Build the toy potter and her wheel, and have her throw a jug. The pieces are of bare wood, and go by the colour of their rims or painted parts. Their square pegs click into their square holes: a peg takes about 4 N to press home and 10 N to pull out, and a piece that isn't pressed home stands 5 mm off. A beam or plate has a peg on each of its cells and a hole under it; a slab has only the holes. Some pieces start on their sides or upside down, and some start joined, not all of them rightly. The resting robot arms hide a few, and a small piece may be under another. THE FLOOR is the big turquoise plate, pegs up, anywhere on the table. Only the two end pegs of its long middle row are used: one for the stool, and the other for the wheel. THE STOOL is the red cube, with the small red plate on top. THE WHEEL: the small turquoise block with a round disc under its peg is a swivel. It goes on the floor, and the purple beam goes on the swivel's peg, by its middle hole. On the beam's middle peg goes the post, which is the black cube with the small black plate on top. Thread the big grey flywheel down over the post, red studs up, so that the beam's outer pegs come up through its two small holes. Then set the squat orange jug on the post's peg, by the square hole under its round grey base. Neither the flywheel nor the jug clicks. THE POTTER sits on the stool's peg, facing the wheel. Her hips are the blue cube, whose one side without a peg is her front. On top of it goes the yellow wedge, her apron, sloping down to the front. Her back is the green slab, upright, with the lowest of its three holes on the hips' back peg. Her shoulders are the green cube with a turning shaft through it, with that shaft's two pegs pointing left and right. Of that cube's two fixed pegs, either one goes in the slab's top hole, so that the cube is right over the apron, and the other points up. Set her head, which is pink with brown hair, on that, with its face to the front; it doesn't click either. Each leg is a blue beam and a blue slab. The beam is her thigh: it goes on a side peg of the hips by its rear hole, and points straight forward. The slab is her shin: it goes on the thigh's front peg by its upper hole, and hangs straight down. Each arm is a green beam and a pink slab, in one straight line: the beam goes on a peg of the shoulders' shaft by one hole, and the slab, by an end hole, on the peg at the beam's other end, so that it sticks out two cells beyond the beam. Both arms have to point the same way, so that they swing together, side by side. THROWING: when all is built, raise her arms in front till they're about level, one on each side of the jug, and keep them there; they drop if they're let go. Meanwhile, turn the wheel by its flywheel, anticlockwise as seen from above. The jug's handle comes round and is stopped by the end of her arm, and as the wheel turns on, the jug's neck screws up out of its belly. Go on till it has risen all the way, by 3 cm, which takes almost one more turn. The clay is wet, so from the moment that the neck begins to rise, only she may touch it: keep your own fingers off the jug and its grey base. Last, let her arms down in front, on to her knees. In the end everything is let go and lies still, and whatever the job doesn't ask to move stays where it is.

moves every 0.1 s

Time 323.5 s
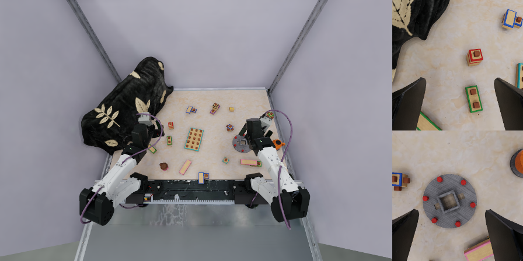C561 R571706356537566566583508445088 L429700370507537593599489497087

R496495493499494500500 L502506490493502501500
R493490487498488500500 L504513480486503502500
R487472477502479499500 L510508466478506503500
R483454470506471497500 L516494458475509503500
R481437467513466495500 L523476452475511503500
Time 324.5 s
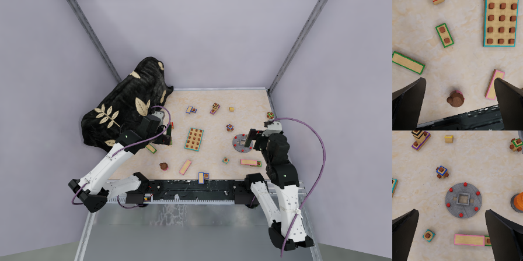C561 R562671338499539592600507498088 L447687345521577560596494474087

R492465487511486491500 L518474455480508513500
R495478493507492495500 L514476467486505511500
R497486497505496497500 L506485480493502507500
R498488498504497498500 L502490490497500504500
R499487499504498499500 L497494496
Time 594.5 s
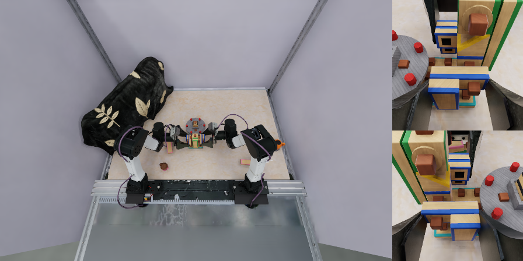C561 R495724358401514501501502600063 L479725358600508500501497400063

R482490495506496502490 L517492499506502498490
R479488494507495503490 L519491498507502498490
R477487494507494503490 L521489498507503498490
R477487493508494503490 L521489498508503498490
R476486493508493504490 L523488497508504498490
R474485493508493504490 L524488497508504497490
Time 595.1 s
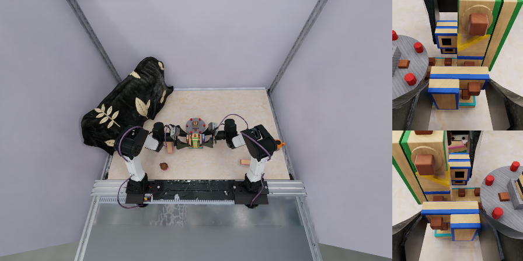C561 R495724358401514501501503600063 L479725358600508500501497400063

R474485493509493504490 L524488497508504497490
R474485493509493504490 L524488497508504497490
R474485493509493504490 L524488497509504498490
R474485493509493504490 L524488497509504498490
R475485493509493503490 L524487497509504498490
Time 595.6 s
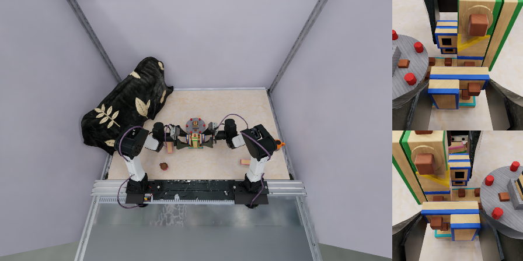C561 R495724358401513501502504600063 L479725358600508501501496400063

R475485493510493503490 L524487497509504498490
R475485493510493503490 L524487497509504498490
R475485493509493503490 L524487497509504498490
R478487494508494503490 L521489497508504498490
R481489495507495502490 L518490497507503498490
R487493497505497502490 L511493498504502499490
R493496499502498501490 L505496498502501499490
R496497499 L503497499
R498497499502498501490 L500497501502500500490
R497494499503498501490 L500496502503499500490
R496492498504497502490 L500494503504499499490
R496491499505497502490 L500493505505498499490
R496489499505497502490 L500492507506498499490
R495488500506497503490 L500491510507497499490
R495486500507497503490 L499490512508496499490
R495485501508496504490 L499488515509495499490
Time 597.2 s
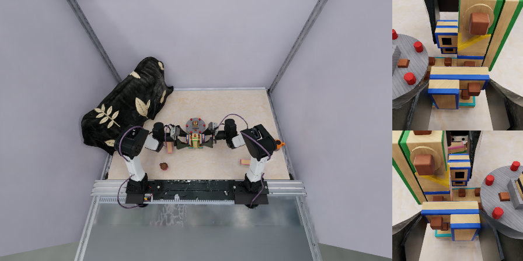C561 R495724358401513501502504600063 L479726358600508501501496400063

R495483501508496504490 L499487517510494499490
R494483501509496504490 L500487516510494498490
R494485499508496503490 L501486515510495498490
R490486497507496503490 L506486509509499498490
R487487496507496502490 L510488504507501499490
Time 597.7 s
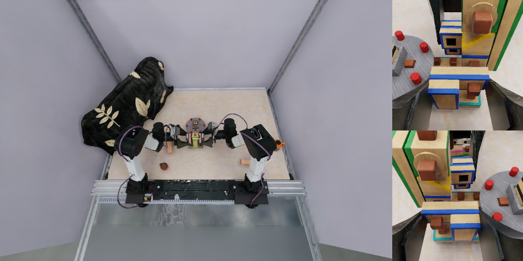C561 R494723359401513501501501600063 L479725360600508504504499400063

R489488496506496502490 L510488503507502499490
R487488495506496502490 L512488501506503499490
R486487495507495502490 L514488500506504499490
R485487495507495502490 L515487499506504499490
R483487495507495502490 L517486498506505499490
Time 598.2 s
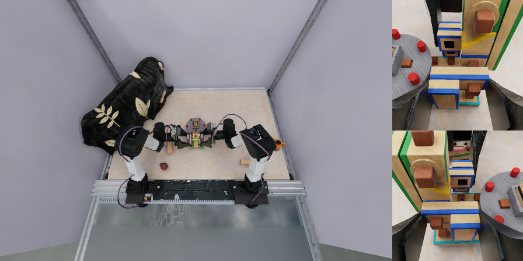C561 R493724358401514500500501600063 L480726359600509502503498400063

R484486495507495503490 L517485498507505498490
R482486494506495503490 L519485497507506498490
R480486493506495502490 L521485495507507498490
R479487493507494502490 L522485494507507498490
R479487493507495502490 L522484494507507498490
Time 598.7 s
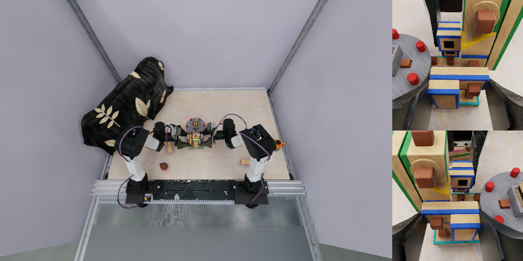C561 R493724358401514500500501600063 L480726359600509502502497400063

R479487493507494502490 L522484494507507498490
R479486493506494502490 L522484494508507498490
R479486492506494502490 L522484494508506498490
R479487493506494502490 L522484494508506498490
R479486493507495502490 L522484494508506498490
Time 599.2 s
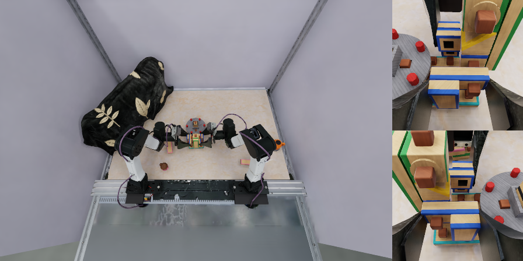C561 R493724358401514500500501600063 L480726359600509501501497400063

R479486493507495502490 L522484494508506498490
R479486492506495502490 L522484494508506498490
R479486492506494503490 L522484494508506498490
R479486492506494503490 L522484494508506498490
R481488493506495502490 L519486495507506498490
R484490495505496502490 L516488495506505498490
R489493497503497501490 L511492497504503499490
R494497499501499500490 L505495498502502499490
R496498499 L503496498
R498499499 L501496497501502499490
R498498498 L501494496502503499490
R497497497502498501490 L502492495503504498490
R497497497 L502490495504504498490
R497497497 L503488494505505497490
R497497497 L503486494506506496490
R497497497 L503484493507506496490
R497497497 L504481493508507495490
R497497497 L504479493509508495490
R496496497502498501490 L505478492509508495490
R496496497502497501490 L507477492510508494490
R493495496503497501490 L510480493509506496490
R491493495504496502490 L513482494508505498490
R491493495504496502490 L513483495508505498490
R489492495504495502490 L515483494508504499490
R487491494505494502490 L518483494508504499490
R485490493506494503490 L521484494507504500490
R484489493506493503490 L523483493508504499490
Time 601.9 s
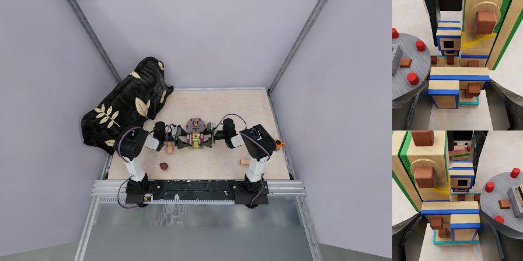C561 R493724358401514500500501600063 L480726359599511502502497400063

R482488493506493503490 L526482492508505499490
R482488493507493503490 L526482492509505498490
R482488493507493503490 L525482492509506498490
R482488493507493503490 L525482492509506498490
R482488493506493503490 L525482493509506498490
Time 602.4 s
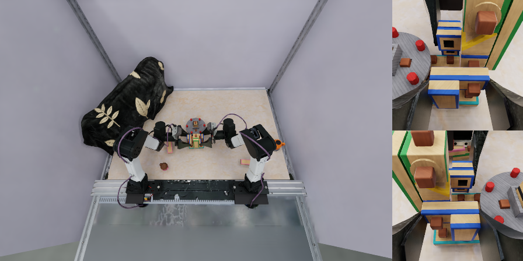C561 R493724358401513499500501600063 L480726359599512502503497400063

R482488493506493503490 L525482493509506498490
R482488493506493503490 L525482492509506497490
R481488493507493503490 L525482492509506497490
R481488493507493503490 L525482493509506497490
R482488493506493503490 L525482493509506497490
R482488493506493503490 L525482493509506497490
R483489493506494503490 L523483493508505498490
R485490494505495502490 L520485494507505498490
R488493496504496502490 L515488495505504498490
R491495497503497501490 L511491496504503499490
R492496497503497501490 L509492496504502499490
R494497498502498501490 L507494496503502499490
R495498498 L504495496502502500490
R497499499501499500490 L501496496
R498499499 L500498495501502501490
R498500499 L498495496502501500490
L497492498503501500490
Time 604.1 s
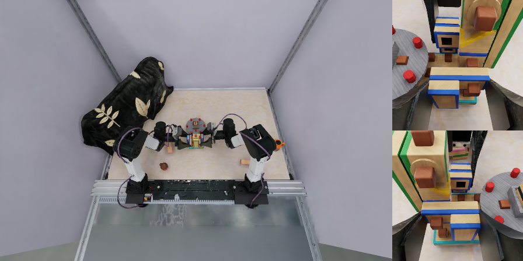C561 R493724358401513499499501600063 L480727358599513502502495400063

L497489499504501499490
L497489500505501499490
L497489500505501499490
L497489500504501499490
L498489500504500499490
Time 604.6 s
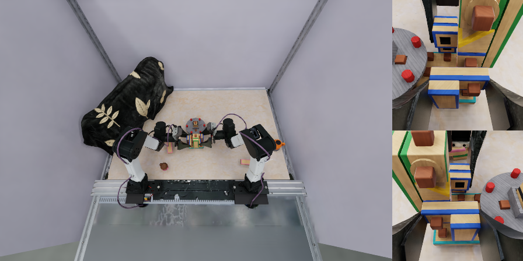C561 R493724358401513499499501600063 L480727357599514501502495400063

L498489501504500498490
L498489501505500498490
L498489501505500498490
L498489501505500498490
L498489501505500498490
L498489501505500498490
L498489502504500498490
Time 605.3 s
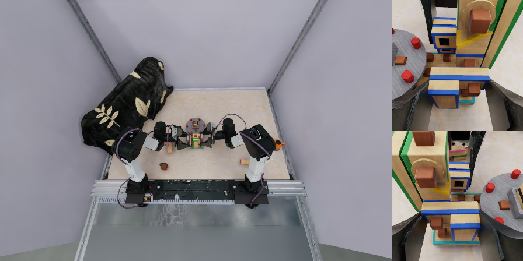C561 R493724358401513499499500600063 L480726357599514502502497400063

L499491502504501498490
L500495501
L500497500
L500497500
L500497500
L500497500
L500497500
L500497500
L500498500
L500498500
L500498500
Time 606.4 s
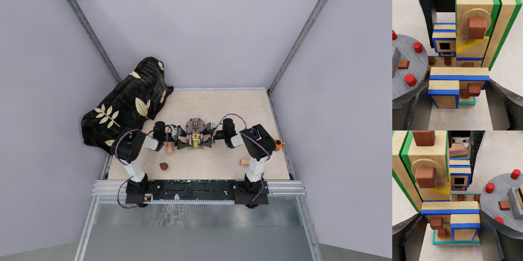C561 R493724358401513499499500600063 L480725357599513501502499400063

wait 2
L499499501
L498499502501500500490
L498499503
L497499504
L497499503
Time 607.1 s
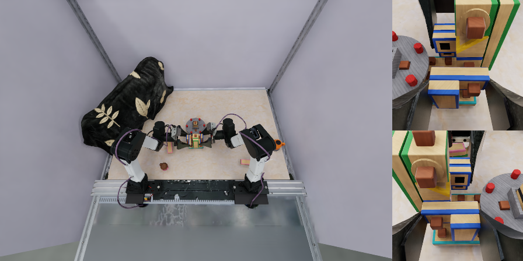C561 R493724358401513499499500600063 L479725357599512501501500400063

L498499503
L499500502
L499500502
L499500502
L499500502
L499500502
L499500502
L499500502
L500499502
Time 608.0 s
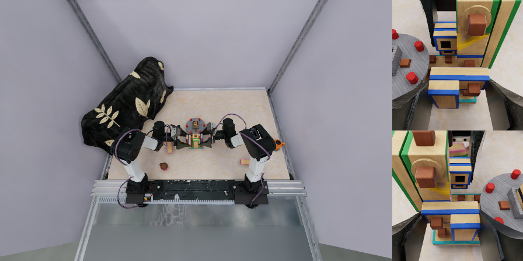C561 R493724358401513499499500600063 L479725358599513501501499400063

L500498502
L501498502
L501498503
L501498503
L501498503
L501498503
L501498502
L501498502
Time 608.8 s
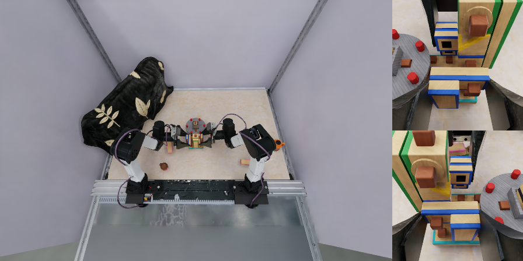C561 R493724358401513499499500600063 L479725358599513501501499400063

hold
hold
L500500501
L500500502500499500490
L500500502
L500500502
L500500502
L500500502
L500500502
L500500502
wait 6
L500501502500499501490
L500502502
L500502502500498501490
L500504501
L501504500
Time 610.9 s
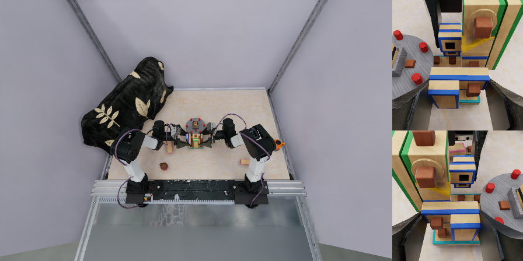C561 R493724358401513499499500600063 L479724359599513502502500400063

L502503499
L503503499499498502490
L504504499
L504503499
L506503497
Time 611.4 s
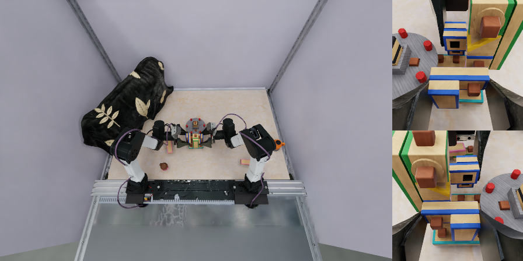C561 R493724358401513499499500600063 L479725360599514505505501400063

L506502496
L506502496
R499499500 L506501496
R497498499 L507500496501501500490
R495496497501498501490 L511497494502503499490
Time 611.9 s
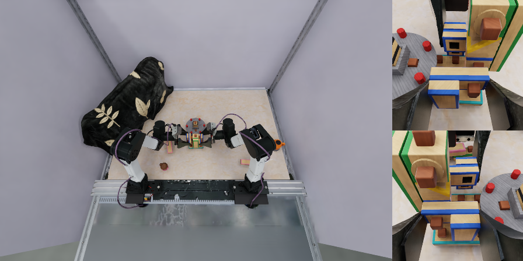C561 R493724358401513499499500600063 L479725360599514506506500400063

R492495496502498501490 L514495493502504498490
R492494496502497501490 L514494493503504498490
R490493496503497502490 L517493492504505498490
R488492495503496502490 L519491491505506497490
R487490494504495502490 L521490490506507496490
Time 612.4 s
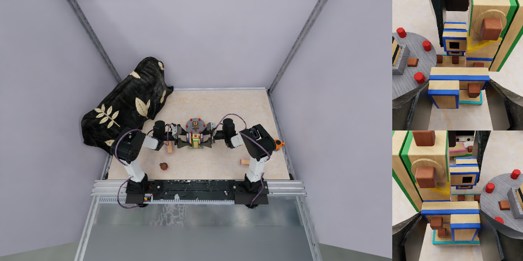C561 R493724358401513499499500600063 L479725360599514506506499400063

R486490494504495502490 L521489490506508496490
R485489493505495503490 L523488490506508496490
R484489493505495503490 L524487489507509496490
R484489493505495503490 L524487490507509496490
R484489493505495503490 L524487490507509496490
